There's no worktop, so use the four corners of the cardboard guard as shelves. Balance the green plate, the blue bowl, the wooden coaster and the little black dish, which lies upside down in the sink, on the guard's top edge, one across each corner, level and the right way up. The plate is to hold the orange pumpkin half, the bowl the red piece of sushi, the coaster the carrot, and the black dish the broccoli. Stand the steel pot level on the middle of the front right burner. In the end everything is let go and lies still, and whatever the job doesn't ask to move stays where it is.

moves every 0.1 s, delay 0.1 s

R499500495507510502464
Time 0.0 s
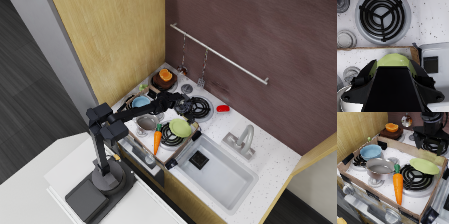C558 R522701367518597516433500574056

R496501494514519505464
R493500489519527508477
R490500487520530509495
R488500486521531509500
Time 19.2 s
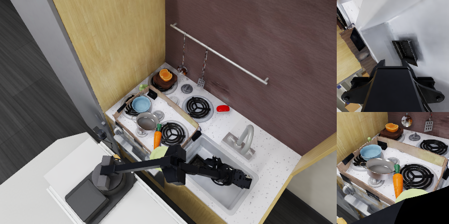C558 R541720327435553555487421560025

R505509491513489481500
R505510492509492486500
R504511492506495490500
R503508494502498495500
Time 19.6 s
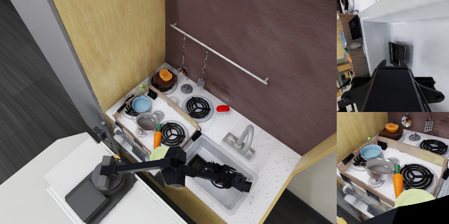C558 R543722325440557556459418540022

R501505495
R500503496
R500502497
R501502497
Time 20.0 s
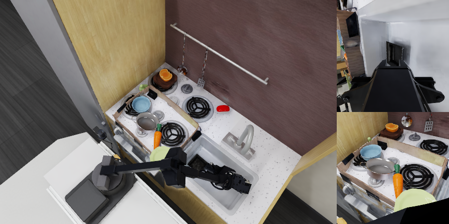C558 R543723325440557556457418538022

R501501497
R501501497
R500501498
hold
hold
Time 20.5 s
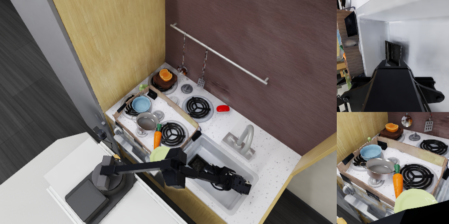C558 R543724324441558556456419539022

hold
R498501503496499495500
R497502505492498491500
R496501506491498490500
R497500506491498489500
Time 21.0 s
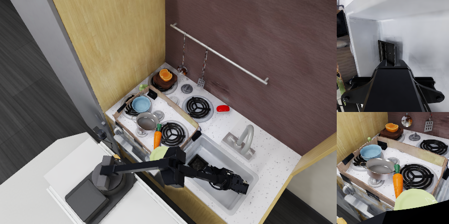C558 R543727323446567552452426546022

R497502507491497489500
R496503505491498489500
R496503506492499491500
R495503506493500493500
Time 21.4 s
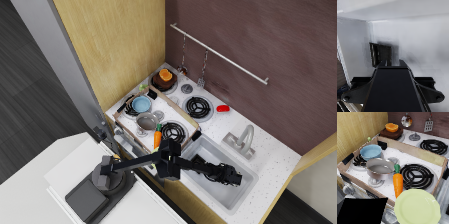C558 R542729324457580541441441555022

R493508508497499497500
R492511510
R493510509
R494508507
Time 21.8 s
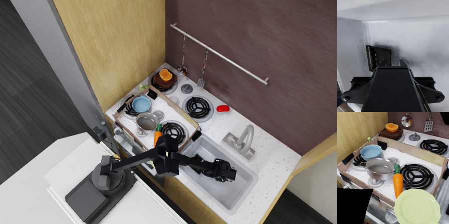C558 R541732326462585537437447557022

R495505505
R497503504
R497502503501499501494
R497502503501499501494
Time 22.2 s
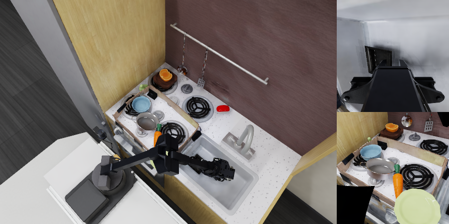C558 R540733327462585536437447557020

R497502503501499501490
R497502502501499501492
R498501502501500500493
R499500502500500500495
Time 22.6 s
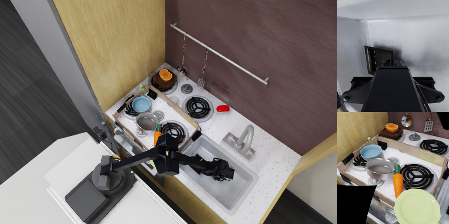C558 R540733327461585536437447557007

hold
hold
hold
hold
R500501500500500500504
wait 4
R499486500500500500490
R499472501500501501498
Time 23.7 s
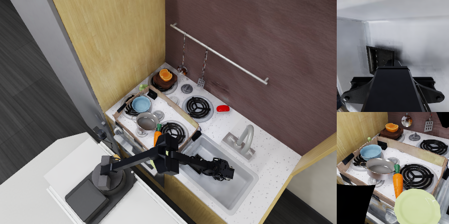C558 R540733327461584537437446557003

R496462504
R495455506
R493446509
R490441512
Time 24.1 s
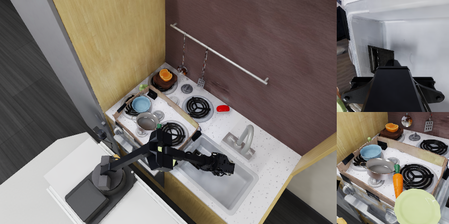C558 R537721329460584537438445557002

R492442521
R495445528500500497499
R501464540
R505480550501500499499
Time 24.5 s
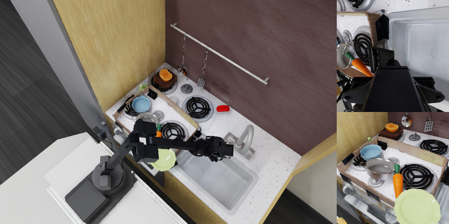C558 R533703338460584536439446558002

R507492550
R506499545
R504504532
R503505522501500499499
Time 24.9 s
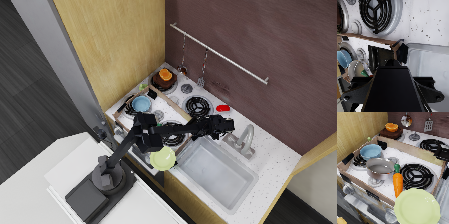C558 R536700354461585536438447558002

R502501511
R502497504
R502495500
R503495500
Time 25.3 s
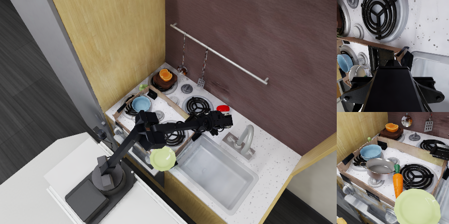C558 R535703360460584536438446557002

R503495500
R502496500
R501498499
R501497499
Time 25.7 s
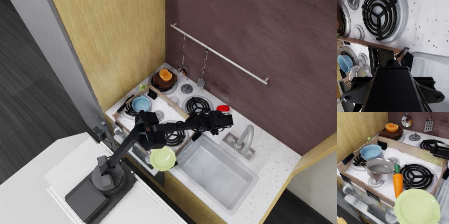C558 R536702360461584537438446557002

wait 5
R500508498500499502499
R500515496500499503499
R499516497
R499514499
R500509499
R499507499
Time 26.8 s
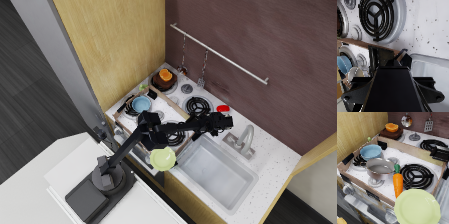C558 R536705360459584536439445557002

R499505499500500501515
R500503498500500500515
R500504499500500500512
R500503499
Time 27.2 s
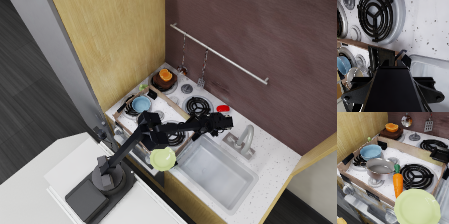C558 R536706361459584537439445557015

R499503498
R499503498
hold
hold
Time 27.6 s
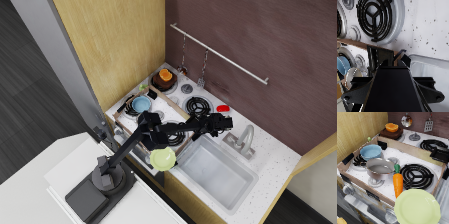C558 R536706360459584537439445557016

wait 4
R506489496
R510478491
R507471495499497499500
R504467502499494496500
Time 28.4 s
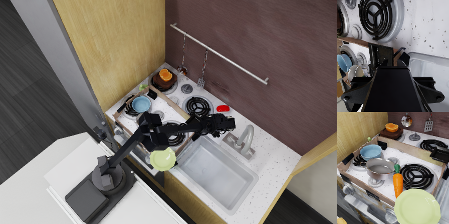C558 R537703359458583537439444556016

R491472522501486491500
R481476536502479486500
R471483548503472484540
R468489552503471484540
